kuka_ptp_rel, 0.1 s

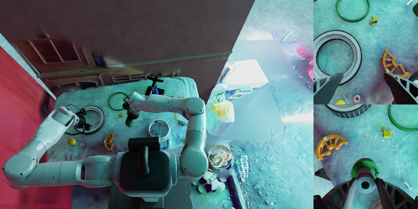R joints -2 -75 -9 -89 121 59 -28, 382 104 177, 3 29 -96, 85 -51 -13, 32. L joints 77 19 -59 -112 -67 39 -33, 350 379 213, 26 -22 -94, -64 -77 0, 68. Camera -169 -33 1320, 50 -3 -86, -5 -100 0

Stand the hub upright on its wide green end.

R: PTP_REL {A1 1.13, A2 -3.40, A3 -3.15, A4 3.20, A5 0.10, A6 -0.20, A7 1.74}
R: GRIP(17.3)
L: GRIP(69.0)
